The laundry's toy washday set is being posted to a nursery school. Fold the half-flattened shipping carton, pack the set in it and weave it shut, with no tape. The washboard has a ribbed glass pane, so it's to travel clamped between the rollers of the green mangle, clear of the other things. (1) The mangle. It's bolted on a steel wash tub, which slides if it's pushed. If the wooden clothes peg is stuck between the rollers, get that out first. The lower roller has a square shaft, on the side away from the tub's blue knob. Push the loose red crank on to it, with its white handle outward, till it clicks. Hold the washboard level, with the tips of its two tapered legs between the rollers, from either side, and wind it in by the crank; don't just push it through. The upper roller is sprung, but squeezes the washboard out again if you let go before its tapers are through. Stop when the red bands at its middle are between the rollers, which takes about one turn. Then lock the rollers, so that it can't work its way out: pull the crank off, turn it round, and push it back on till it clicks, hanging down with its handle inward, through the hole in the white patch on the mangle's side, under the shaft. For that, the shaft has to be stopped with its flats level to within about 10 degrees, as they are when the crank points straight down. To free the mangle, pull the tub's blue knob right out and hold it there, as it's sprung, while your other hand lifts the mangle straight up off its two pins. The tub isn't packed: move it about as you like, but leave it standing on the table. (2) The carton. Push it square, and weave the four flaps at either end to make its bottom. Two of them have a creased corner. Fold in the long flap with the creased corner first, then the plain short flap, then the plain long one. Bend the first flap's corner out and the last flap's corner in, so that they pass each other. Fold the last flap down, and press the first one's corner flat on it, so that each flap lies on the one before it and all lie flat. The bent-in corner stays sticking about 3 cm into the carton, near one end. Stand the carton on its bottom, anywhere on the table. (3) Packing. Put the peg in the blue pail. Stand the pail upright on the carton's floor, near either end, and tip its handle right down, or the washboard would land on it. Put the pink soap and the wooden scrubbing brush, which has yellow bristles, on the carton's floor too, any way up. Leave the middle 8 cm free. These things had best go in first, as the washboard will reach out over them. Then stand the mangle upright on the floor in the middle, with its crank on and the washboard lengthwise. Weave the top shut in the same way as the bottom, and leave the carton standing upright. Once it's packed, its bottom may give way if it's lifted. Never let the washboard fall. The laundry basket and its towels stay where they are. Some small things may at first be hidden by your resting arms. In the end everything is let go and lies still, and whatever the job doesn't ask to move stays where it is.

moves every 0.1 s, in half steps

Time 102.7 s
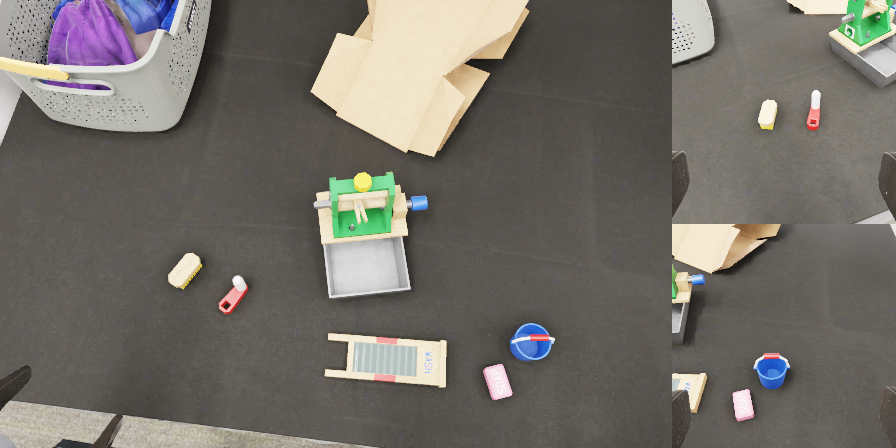C568 R567653249503551586600500497100 L430655265533554577590508456100

R476510526492482503490 L505530532475500508490
R449520552483462509490 L512560563448500516490
R424530582488452516481 L516584595435504522481
R408532599498454525481 L521592608437508524481
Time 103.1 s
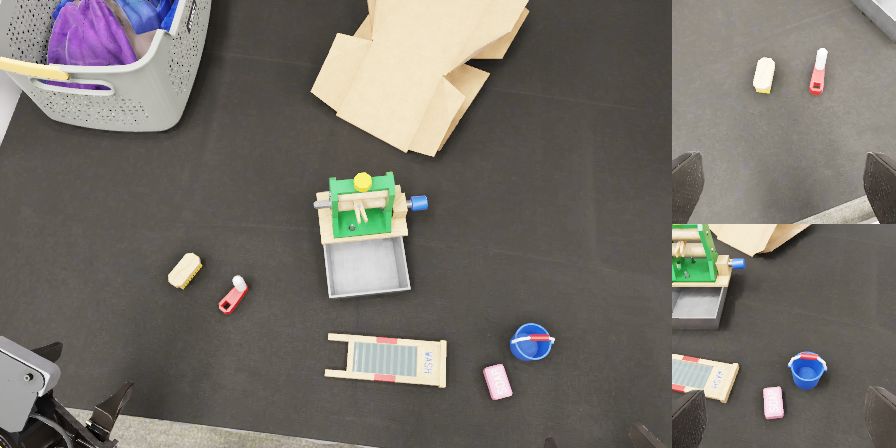C568 R559658257483557580598506517079 L431666275526578557589504454080

R401534606500462528481 L524594616448512518481
R401532608496470529481 L526590619460514514481
R402530610495478523481 L527586623474516512482
R406528612496486517481 L527586625483516511490
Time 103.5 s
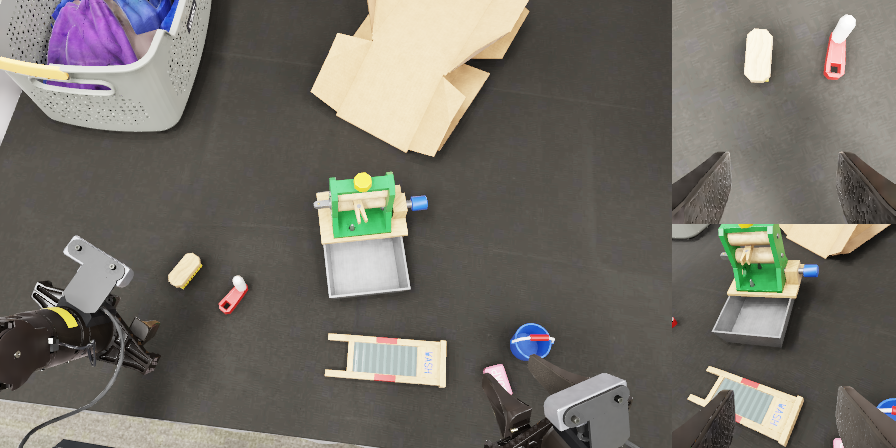C568 R542665274460557572591521535049 L435683293521593531585499447054

R418524600501494508484 L525588624489512510500
R431522589505498503491 L525590624491510507500
R438514582508504501500 L519558586495508505500
R440512582512506496500 L513526545
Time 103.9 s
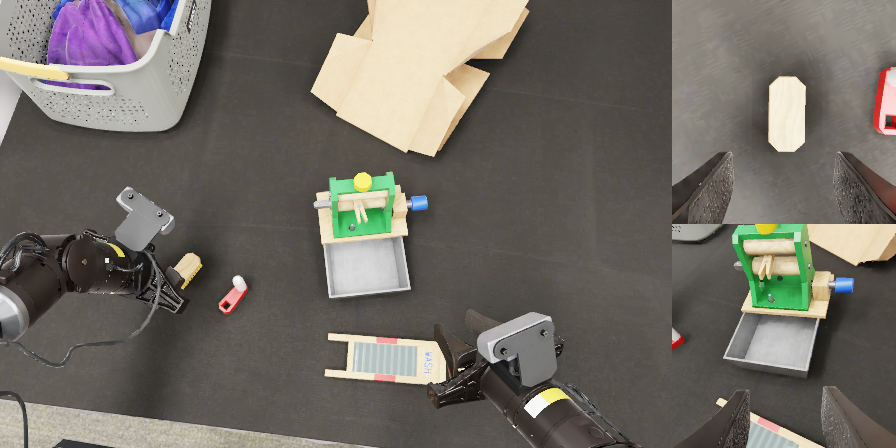C568 R529671288457557570590522536037 L437697310518596524582499443053

R439514580513510492500 L508504515
R441514580516512487500 L509498507
R435518593523518480500 L509498505
R427524604529524477500 L507498505
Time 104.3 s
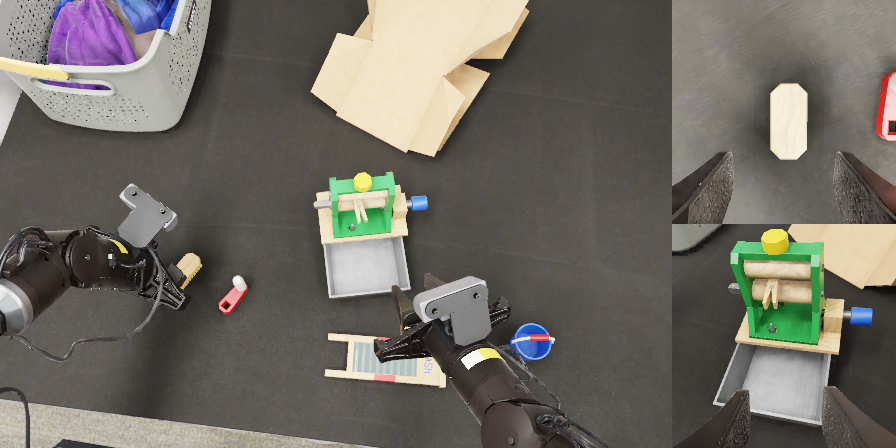C568 R518676301466554577594512532037 L437697310518596524582499442053

R418528612527524480500 L507500505
R418528612524522482500 L507500505
R447516575515514490500 L507498505
R477504538509508495500 L507498505
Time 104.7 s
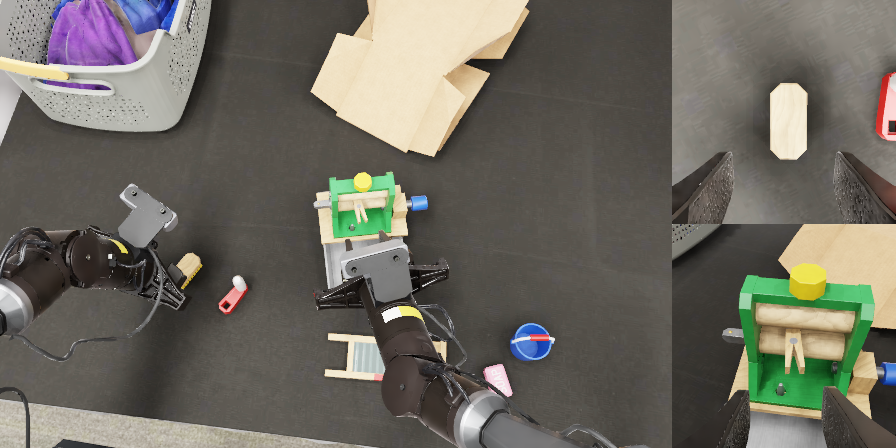C568 R506681316479548585597501524037 L437697310518596524582499442053

R498498512504504497500 L507498505
R501496506 L505498503
R499496504 L505500503
R499496504 L505500503
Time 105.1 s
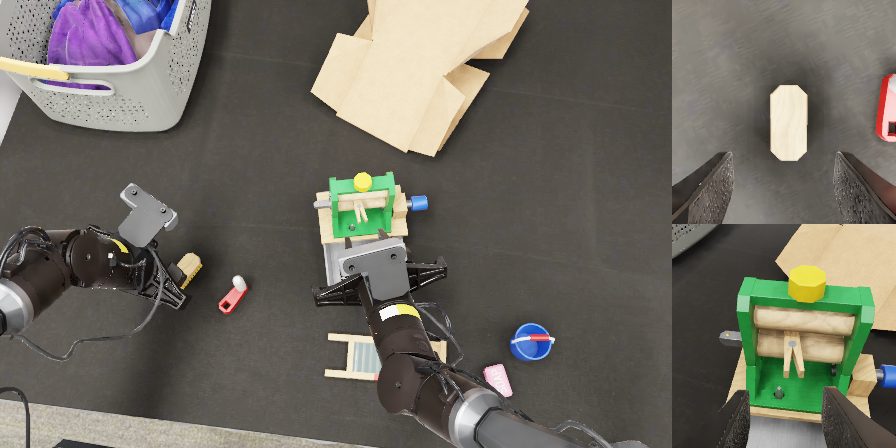C568 R506681317480548585597500523037 L437697311518596524581499442053

R499496504 L505500503
R499496506 L505500503
R499496506 L505498503
R499496506 L505498503
R499496504 L504500501
R499496504
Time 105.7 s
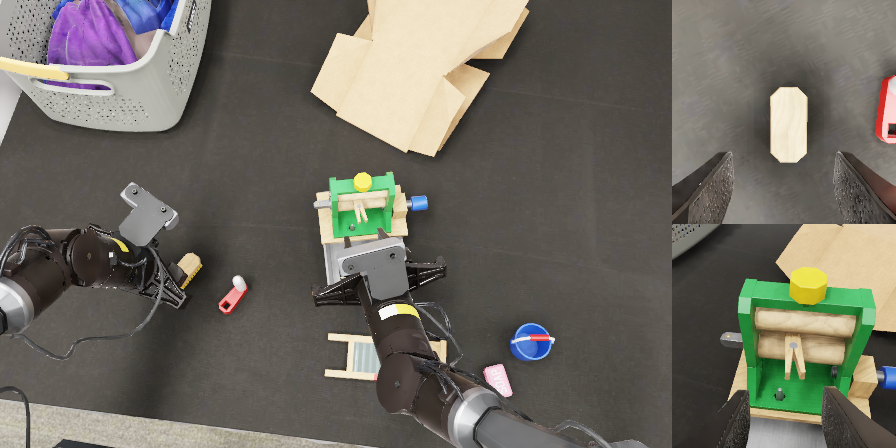C568 R506681317480548585597500523037 L438697311518595524581499442053

R501496504
R501498504
R501498504
R501498504
R501498504
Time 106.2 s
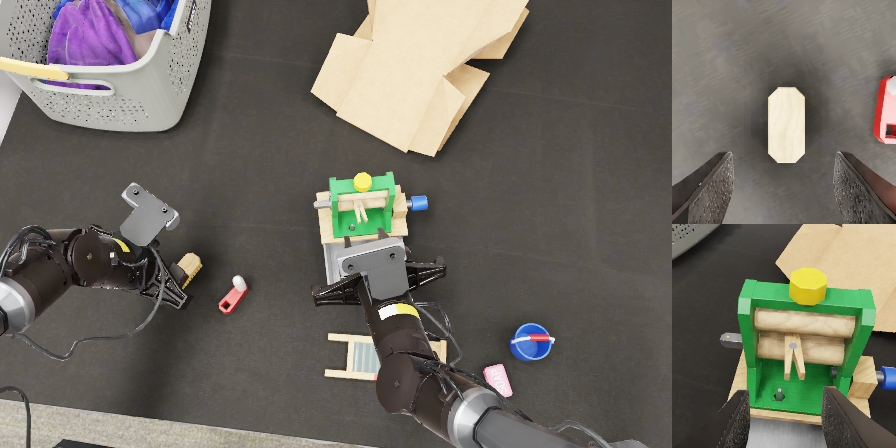C568 R506681317480548586597500523037 L438697311518595524581499442053

R501498504
R500498502
hold
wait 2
R499508520502496502500 L505522507502498500500
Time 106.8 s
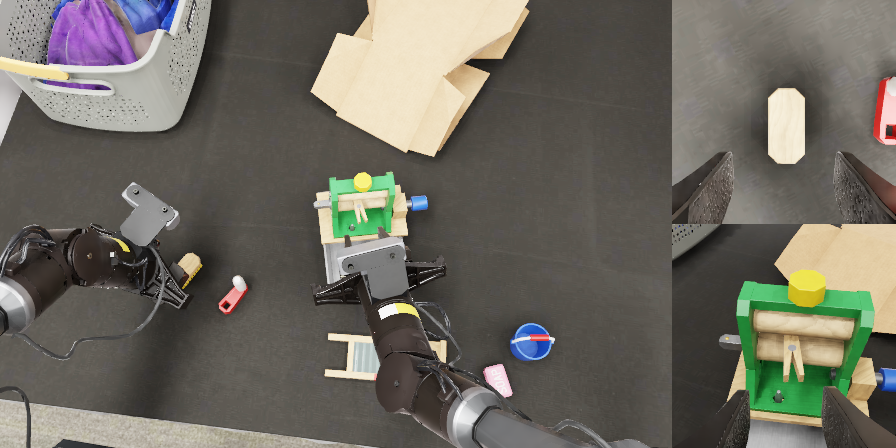C568 R506681317480547586597499523037 L438697311518595524581499442053

R500514536502494502500 L510540511
R498518543500492502500 L510550511
R497516531498492502500 L507542505498498500500
R493514521498494502500 L504536501
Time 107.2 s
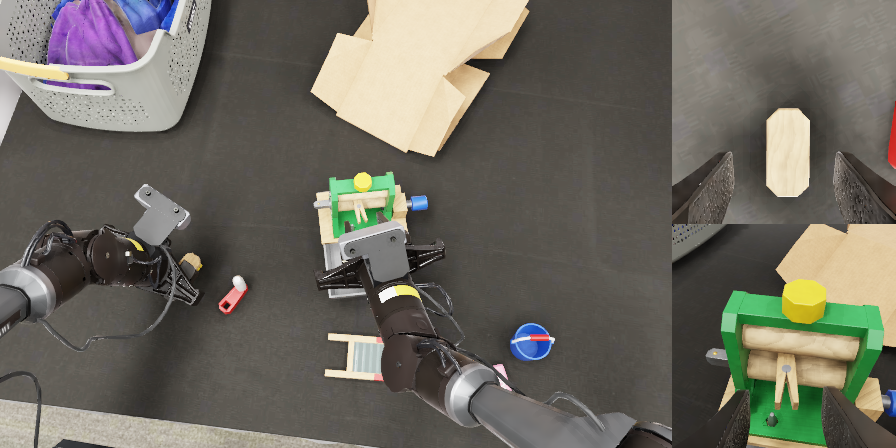C568 R506683323478546586597499526037 L440704314518595525582499443053

R492512515 L504530499
R494510513 L504528499
R496508511 L502524498
R497508509 L501522496
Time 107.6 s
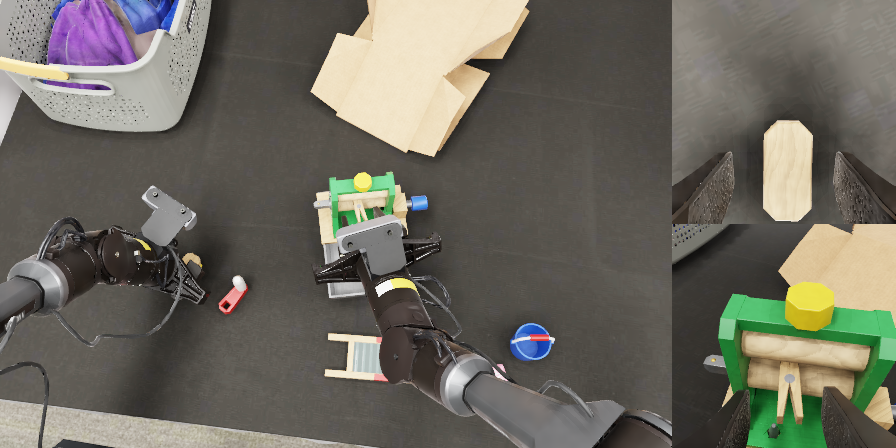C568 R505684326477546586596500526037 L441707315518595525582499443053

R497508507 L499518494
R499508506 L501518494
R499508504 L501520496
R498506502 L501518494
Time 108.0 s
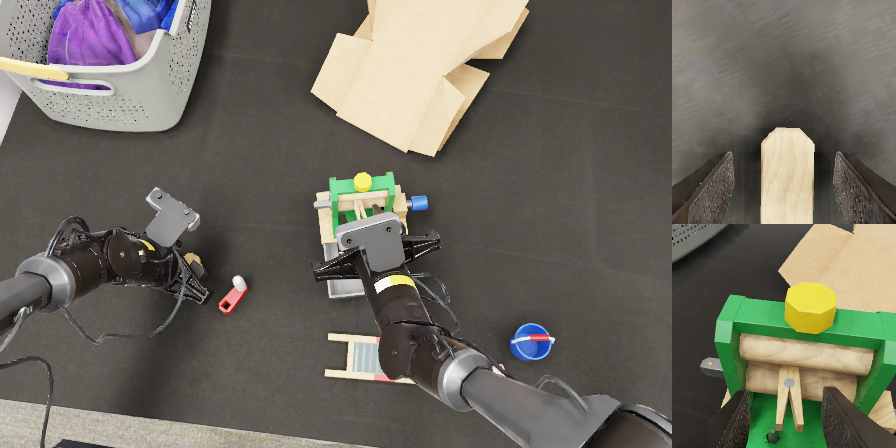C568 R504685327477546586596500526037 L441710315518595525582499443053

R498504502498498500490 L499512494
R498504500498498500490 L497508492
R500504500498498500491 L497506492
R500504500496500501495 L497504490
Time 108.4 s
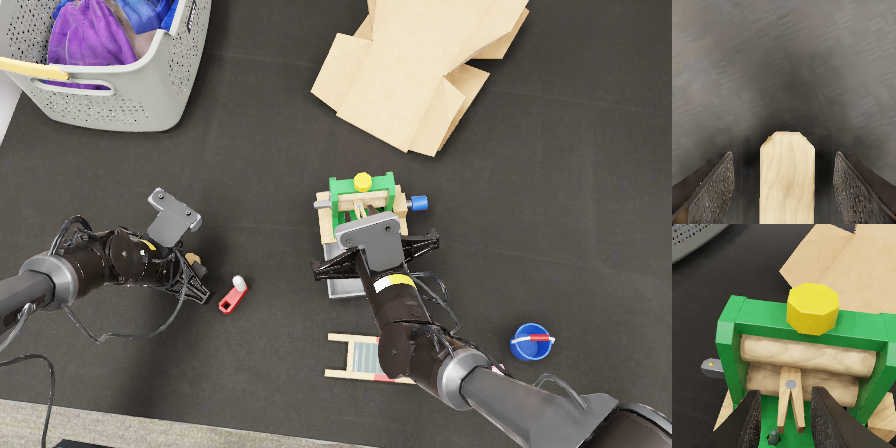C568 R504685327476546586596499527024 L442711316518595525582499443053

L497504490
R500504500 L497504490
R502504498 L497504490
R502506498 L497504490
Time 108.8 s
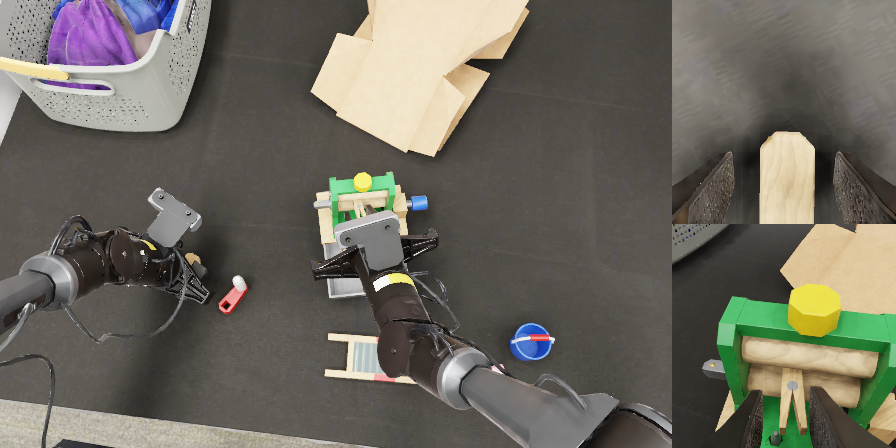C568 R504685327476546586596500527023 L442711316518595525582499443053

R502504500498500500490 L497504490498498500490
R502502500498500500490 L497502494498498500490
R502504500498500500487 L499500496500498500481
R500504498498498500489 L500500498500498500481
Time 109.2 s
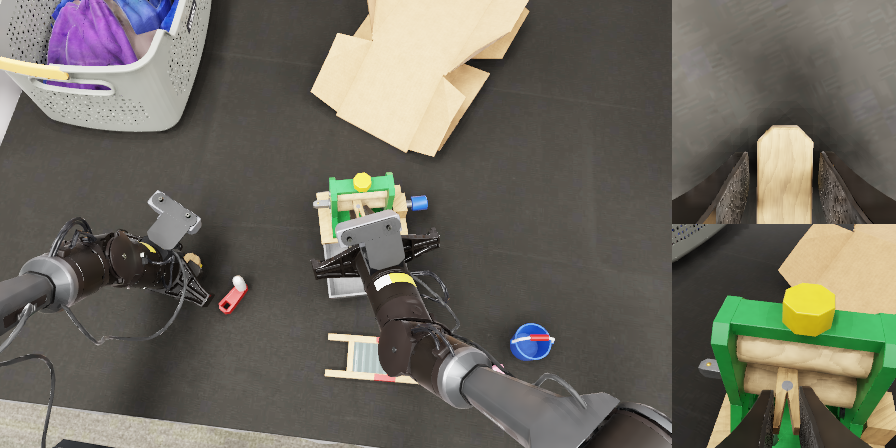C568 R504685327477546586596500526012 L441711315518595524582499443032

R500502498498498500490 L500500498500498500487
R500502498498498500495
R500504498498498500495
R500504498498498500495
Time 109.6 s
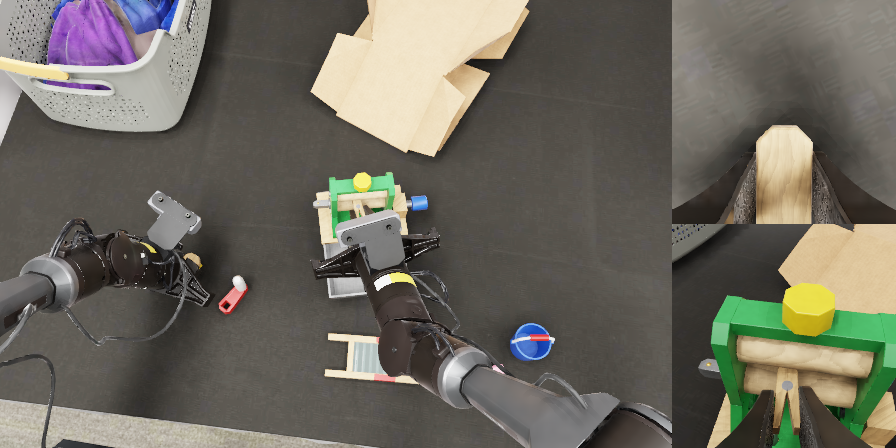C568 R504685327477546586596500526012 L441711315518595525582499443026

R500504498
R499504496 L498500498500500500490
L498500498500502500490
R500502498 L498500498500502500490
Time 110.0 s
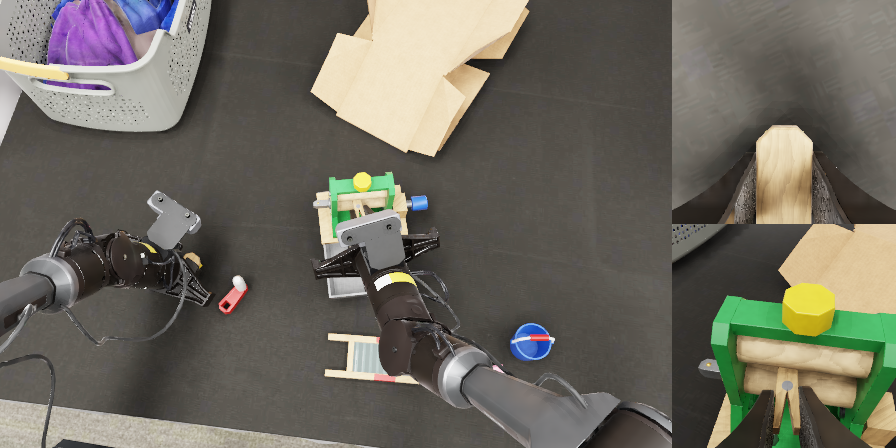C568 R504685327476546585596500526012 L441711315518595525583499444025

R499502496
R499502496
R499504496
R499504496
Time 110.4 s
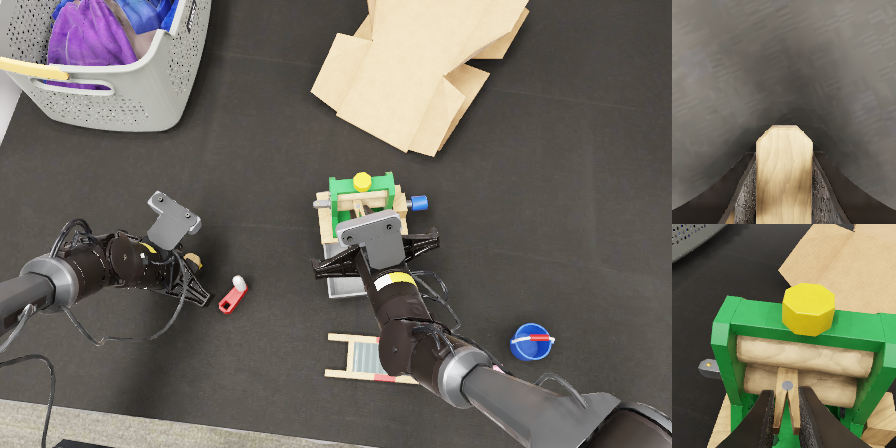C568 R504685327476546585596500526012 L441711315518595525582499443025

R499502496
R499502496
R499502496
R499504496
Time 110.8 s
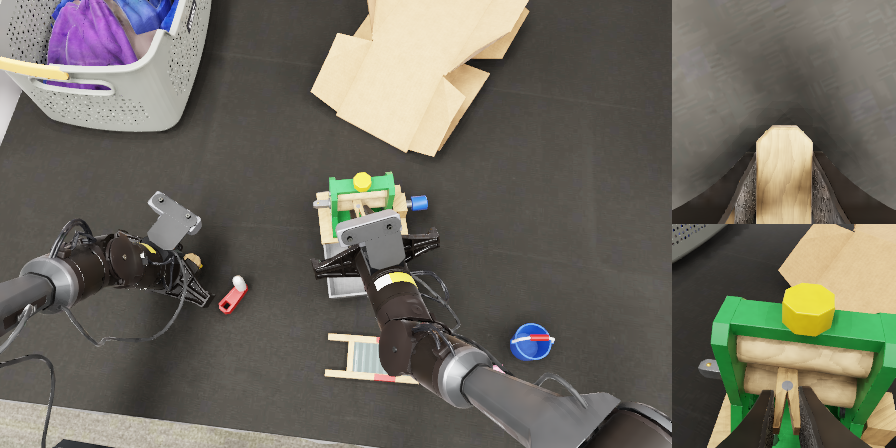C568 R504685327476546585596500526011 L442711315518595525582499443025

R499502496
R499502496
R500502498
R499502496
R499504496
R499504496
R499502496
R499502496
R499504496
R499504496
hold
R499502496
R499502496
R499502496
R499502496
R499504496
R499504496
R500502498
hold
R499502496
R500502498
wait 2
R503504481 L502462498
R507504467 L504422497
R513502453 L521396481510520500490
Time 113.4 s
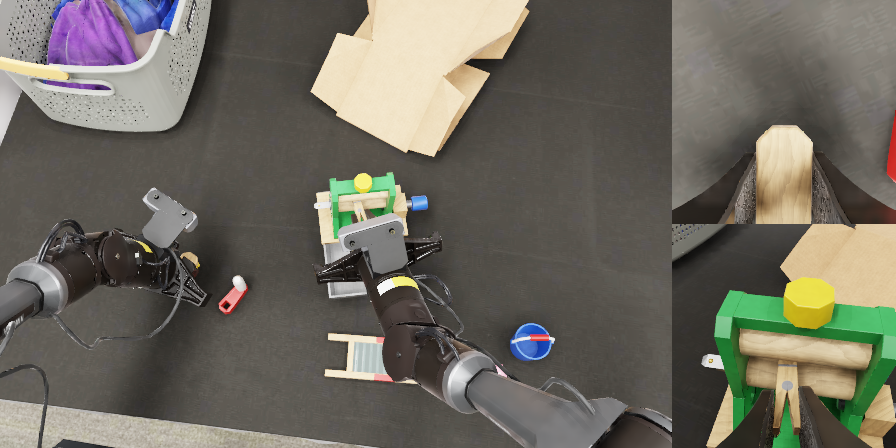C568 R505686324475548584596500528011 L442704313519595524582498443025

R516502449 L539386466522542501490
R535488438496502503490 L562416444525566502490
R552468429495502505490 L575450424519582505490
R583482419476500514490 L582480413511588506490
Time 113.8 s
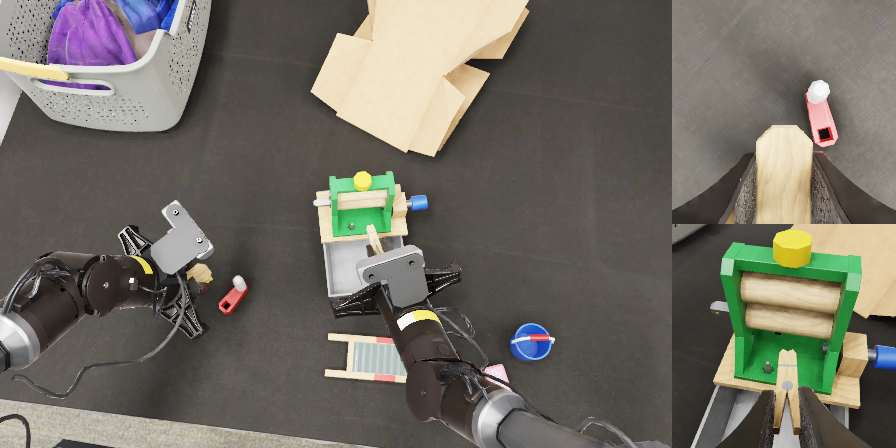C568 R511684313474551582596502529011 L451691303527593526557506418025

R602504412457498521490 L584490412507590507490
R601518420450500520490 L584494414505590505490
R588520428453502513490 L582494415505590505490
R579516435458506506490 L582496415507588503490
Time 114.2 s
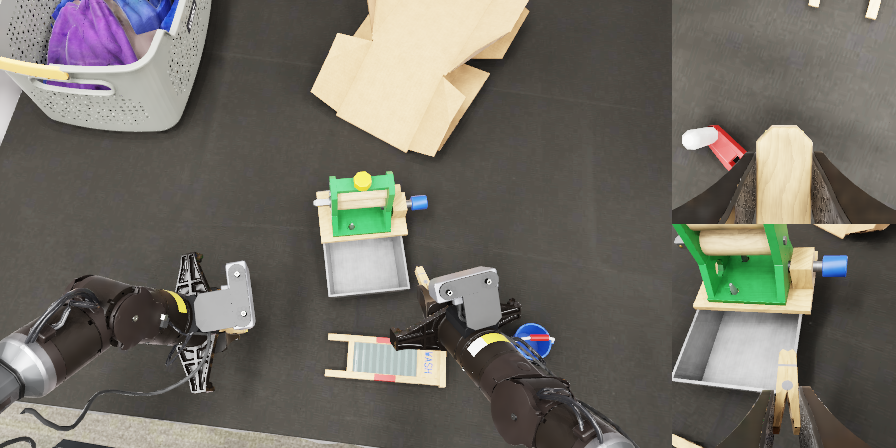C568 R528686299468568566595519525011 L464691288534594511508508401025

R577516438460508502490 L583494419506588501490
R579516437461510496490 L583502421504588499490
R579516437460512490490 L583512421500590502490
R596520427450516475490 L576546426491580509490
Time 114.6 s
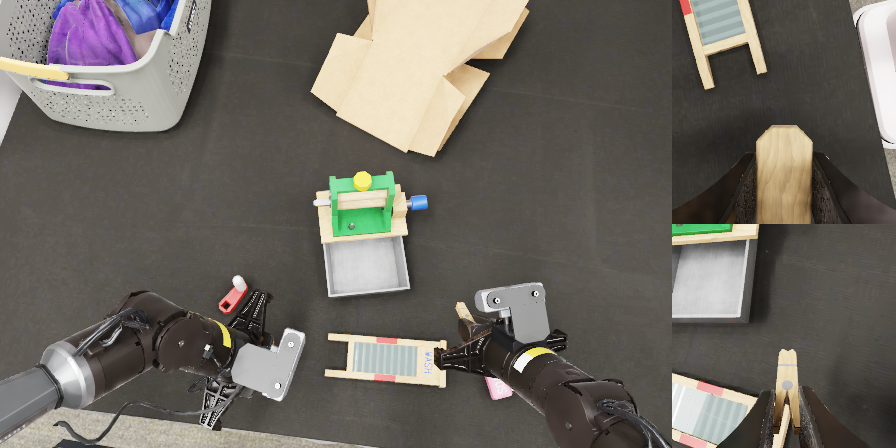C568 R541689288474583549597521516011 L477693274534594494460509409025

R611522418442520464490 L566574431482572517490
R621518417446528462490 L546584457486546512490
R621516417452532465490 L527582476493524505490
R579508447472524478490 L517562493500508500490
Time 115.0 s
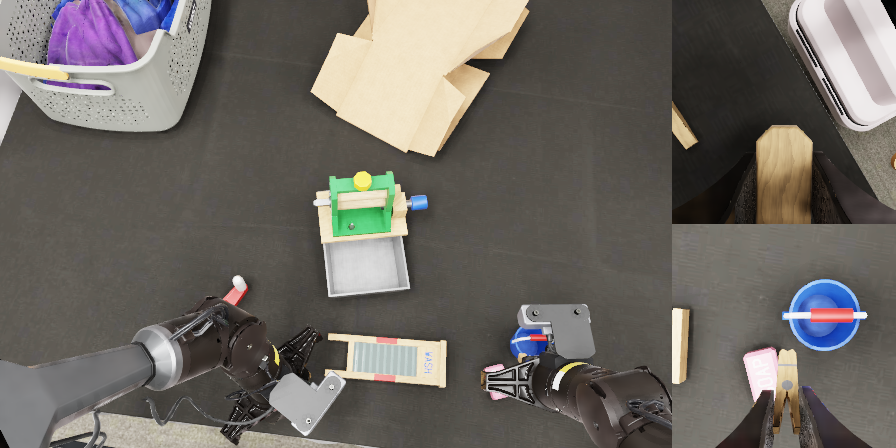C568 R560692274498597523600503498011 L483706266523595478438497422025

R537500478488512490490 L512550502
R510496498 L509530505
R501494506 L506518501
R499494506 L506510501502502500521
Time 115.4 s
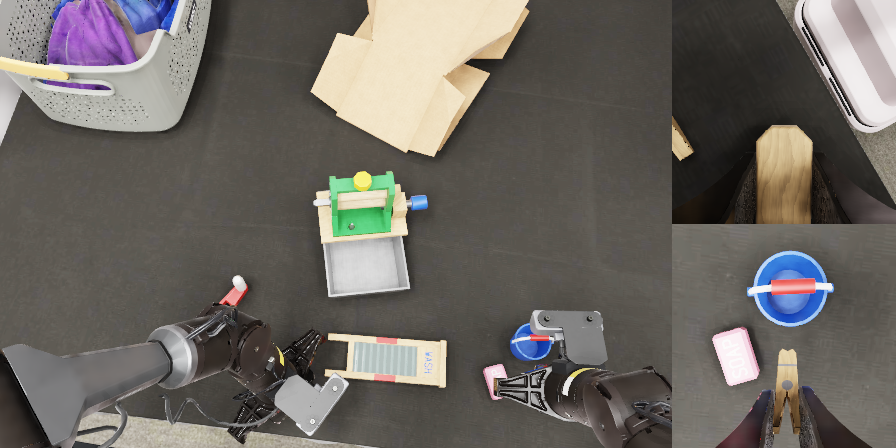C568 R563692272501598519600500495011 L484710267524595479438499422029

R499496506 L504506501502502500521
R499496508 L504506499502502500514
R499496508 L504506499
R499496508 L504506501
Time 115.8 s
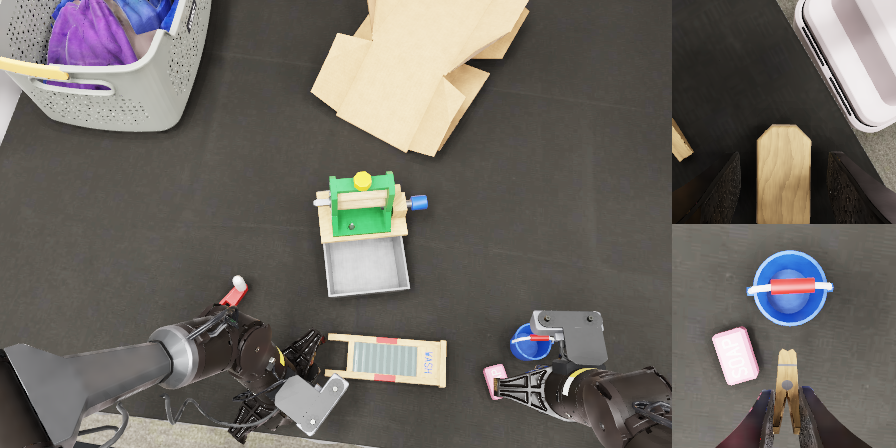C568 R563692272501598519600500495011 L484710267524595480438499422045

R499496508 L504506501
R499496508 L504504499
R499496506 L504504501
R499496506 L504504501
R499496504 L504504501
R499496504 L504504501
R499498504 L504504499
R499498504 L504504499
R499498504 L504504501
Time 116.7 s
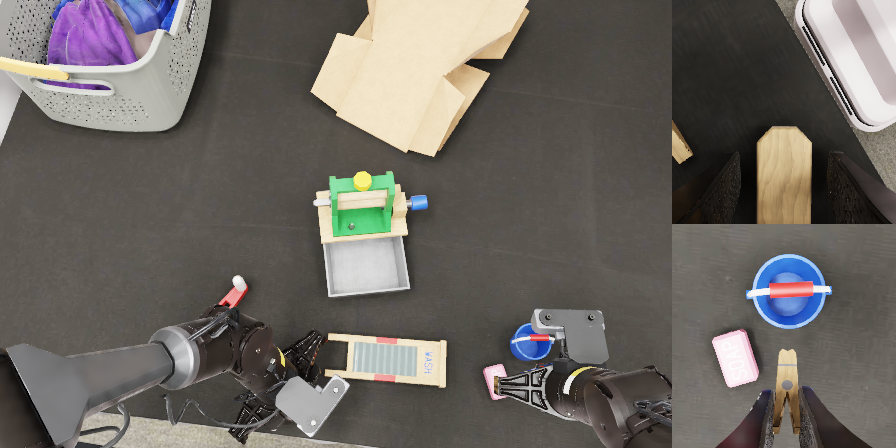C568 R563692272501598519600500494011 L484710267524595480438499422045

R499498504 L502502502
R498498502
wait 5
R505514519500492502490 L501466504
R512530537500486500490 L497430507
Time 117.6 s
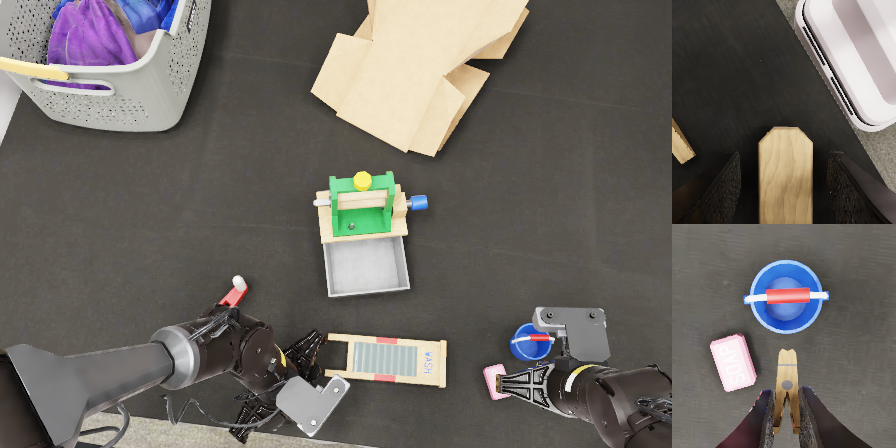C568 R563692273501598520600500495011 L484710267524595480437499422045

R511540543500484500490 L489428518494478503524
R506542542500488502490 L478446526487456510524
R503538534500492502490 L471474533480434515519
R500534528 L471486535476422518508
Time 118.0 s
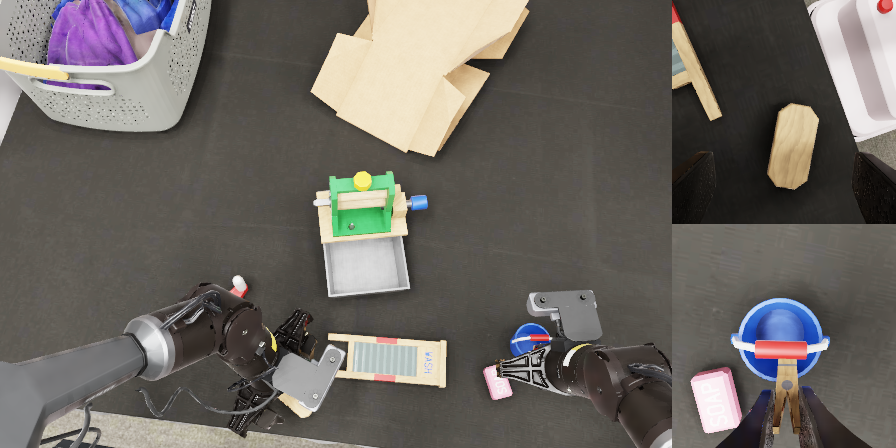C568 R565699280500598520600499503011 L482701271525595479458491410074

R499524518 L471490535476418518500
R498516510 L471490535475416520500
R497508505500502502517 L471492535475416520500
R498506502500502502517 L471494535473416520500
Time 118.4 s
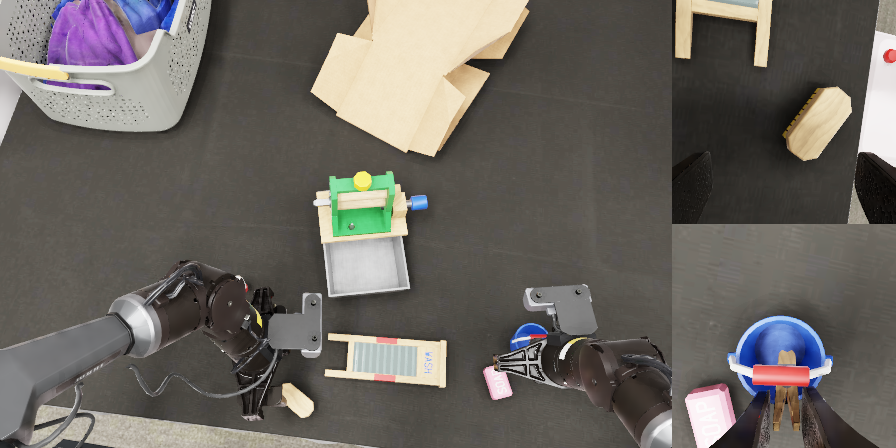C568 R565701282500598521600500504021 L478700276526594478505476403075

R498506500498502500512 L469496535473416520500
R498506498 L469496535471416521500
R498506498 L469496535471416521500
R498506498 L471496535471416521500
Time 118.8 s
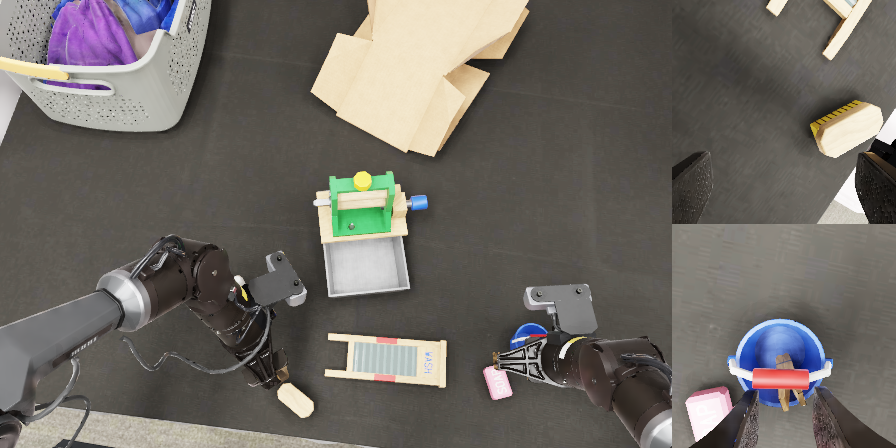C568 R565701282500598521600500503027 L474700282527593476551465421075

R497506496 L471496535471416521500
R497506496 L471496535471416521500
R497506496 L471496533471416521500
R497506496 L469496533471416521500
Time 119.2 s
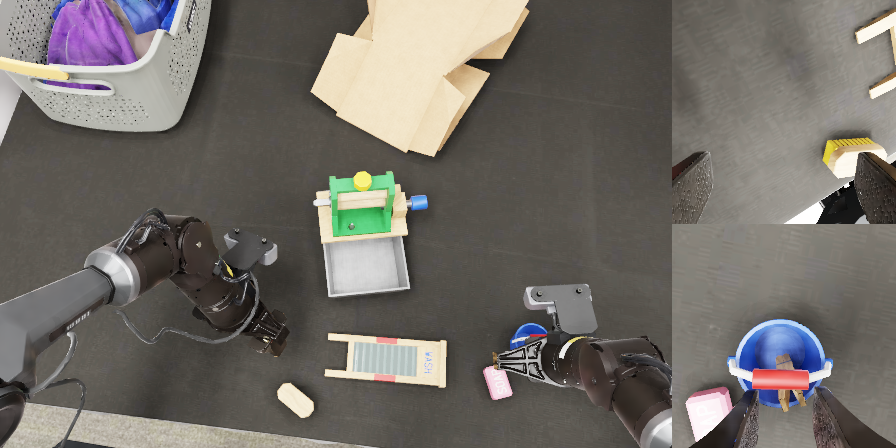C568 R565701282500598521600500503027 L470699288528593475584463460075

R497506496 L469496533469416521500
R499504496 L471496535469416521500
L471496535469416521500
L471496535469416521500
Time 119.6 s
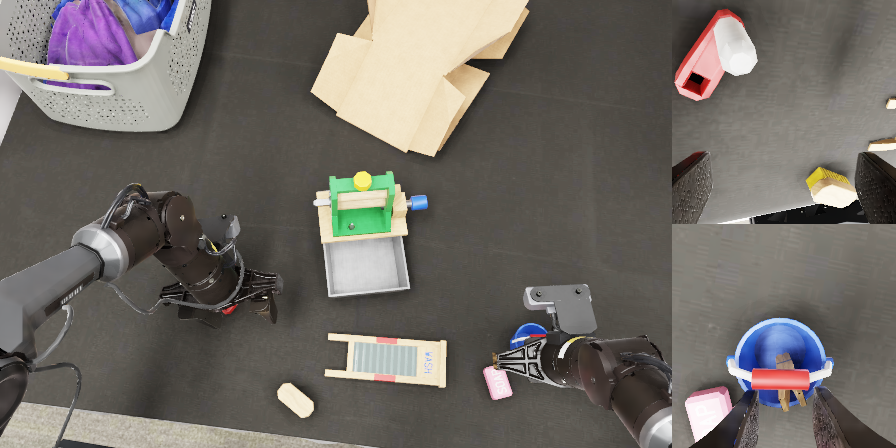C568 R565701282500598521600500502027 L466699294530592473595471508075

L469496535467416521500
L469496535467418521500
L469494535467418521500
L469494533467418521500
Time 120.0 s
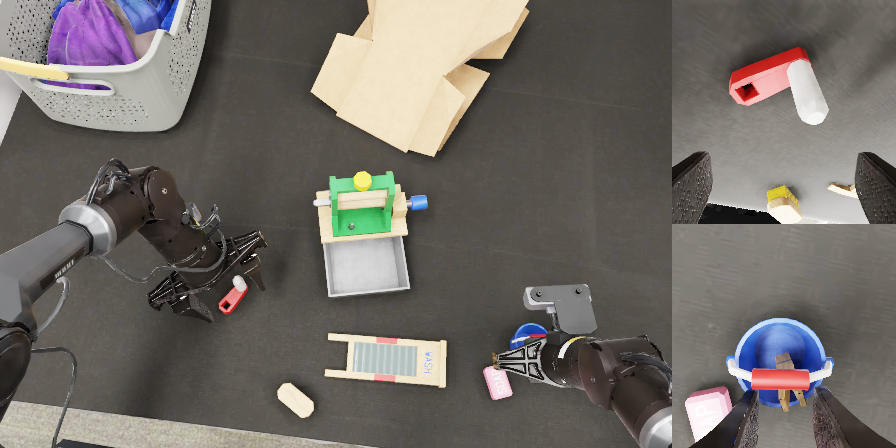C568 R565701282500598521600500502027 L461699301533590472583487555075

L464494540472426516500
L459496547478434514500
L469496535487460508500
L482496517493478505500
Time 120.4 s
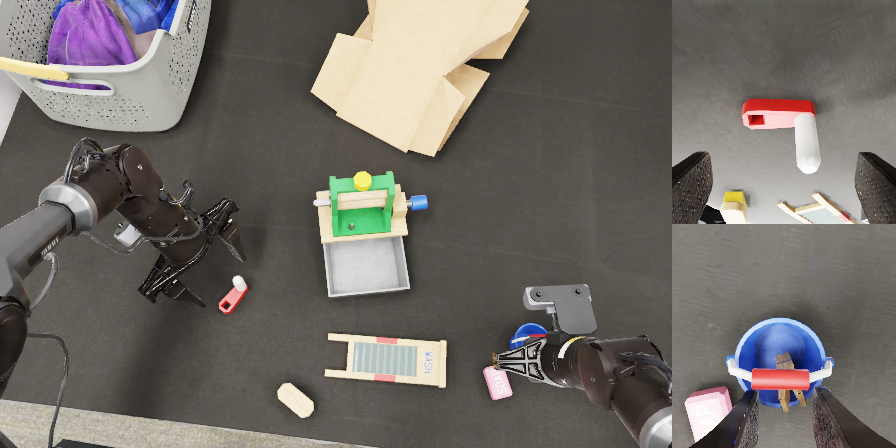C568 R565701282500598520600500502027 L456699307536590474562498578075

L492496501496492503500
L495496497
L495496497
L495496497
L495496497
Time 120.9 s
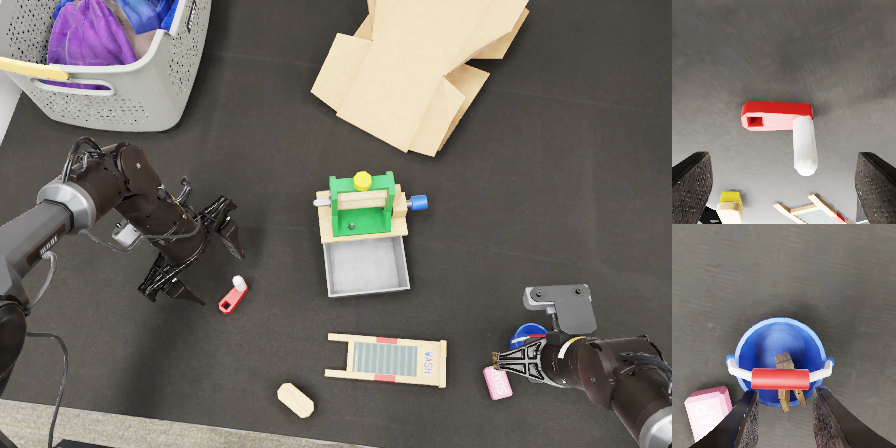C568 R565701282500598520600500502027 L456699308536590474560499580075

L495496497
L495498497
L496498499
hold
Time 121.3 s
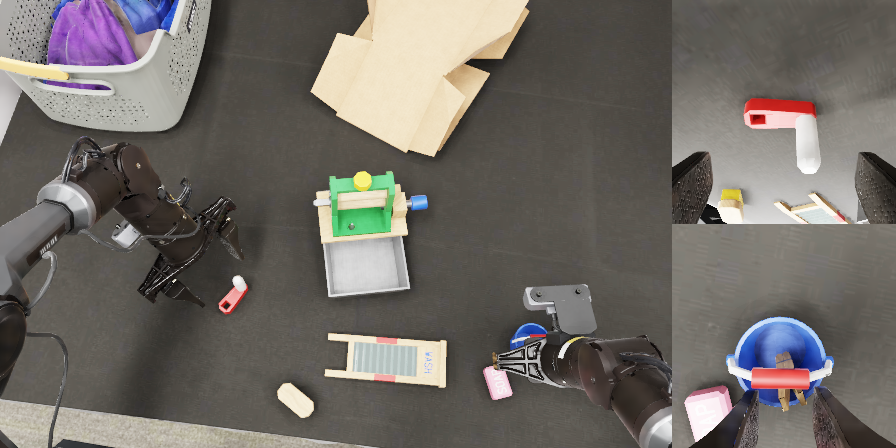C568 R565701282500598520600500502027 L456699307536590474560500580075

hold
R500466484 L503530493
R499432468 L508560485500504500500
R490416463500496500500 L511574482
R483418466500494502500 L518572483
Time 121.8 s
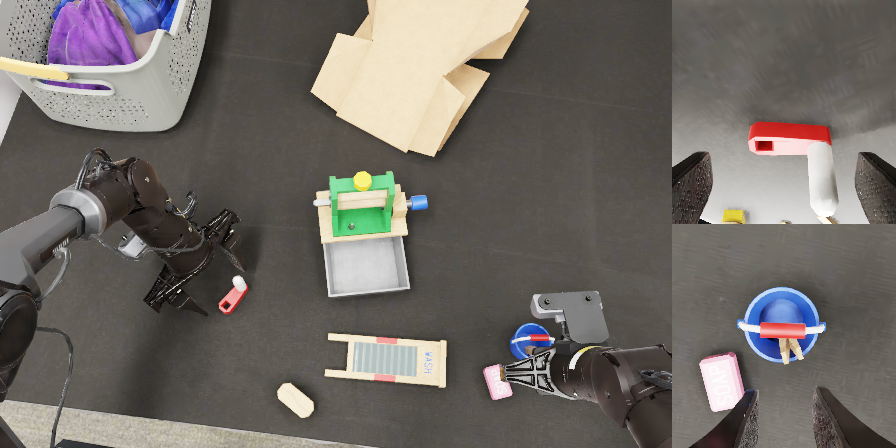C568 R565692277500598519600499504027 L456707305535590472560501580075

R465448481498468502528 L519550489
R453476495498442502528 L515534494
R438498507498420502539 L510520497
R433508512501414504527 L506512499
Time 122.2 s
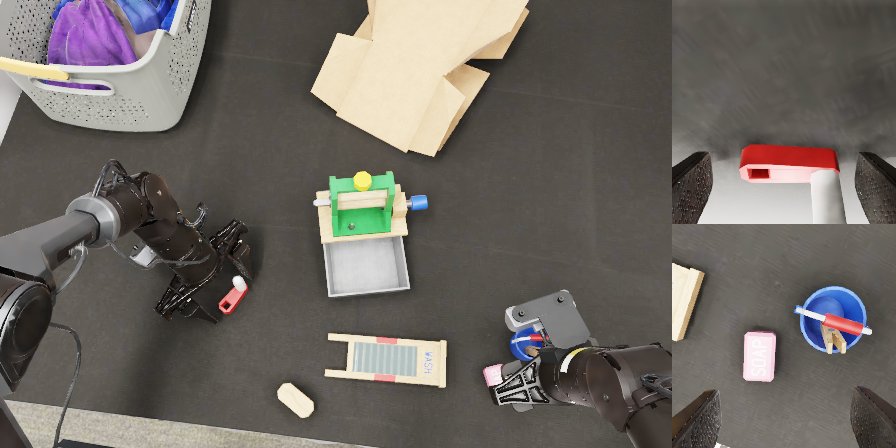C568 R559689275494599516596501529068 L458711304535590473560501580075

R429514515501412504516 L506508499500500500490
R426516519505412505505 L504506497500500500490
R425516524509412507500 L504506499500500500481
R423516526511412508500 L504506499502500498481
